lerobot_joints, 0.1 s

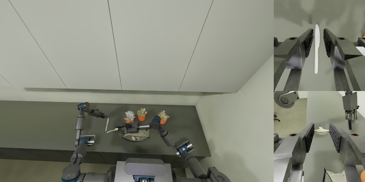R joints 149 -98 -126 -78 67 73 -26, 389 224 305, 9 88 -46, 99 -11 -2, 30. L joints -134 -75 90 -60 -36 92 -3, 632 443 74, 24 -40 -89, 6 -91 42, 21. Camera -41 18 1283, 67 4 -74, 5 -100 -1
{"right_j1.pos": 149.2, "right_j2.pos": -97.6, "right_j3.pos": -126.2, "right_j4.pos": -78.4, "right_j5.pos": 66.8, "right_j6.pos": 73.0, "right_j7.pos": -26.4, "right_grip.pos": 33, "left_j1.pos": -133.8, "left_j2.pos": -75.3, "left_j3.pos": 90.3, "left_j4.pos": -60.0, "left_j5.pos": -36.3, "left_j6.pos": 92.3, "left_j7.pos": -2.8, "left_grip.pos": 22}

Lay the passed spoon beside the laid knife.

{"right_j1.pos": 149.2, "right_j2.pos": -97.6, "right_j3.pos": -126.2, "right_j4.pos": -78.4, "right_j5.pos": 66.8, "right_j6.pos": 73.0, "right_j7.pos": -26.4, "right_grip.pos": 25, "left_j1.pos": -132.6, "left_j2.pos": -74.0, "left_j3.pos": 89.7, "left_j4.pos": -63.5, "left_j5.pos": -40.9, "left_j6.pos": 94.5, "left_j7.pos": 2.3, "left_grip.pos": 24}
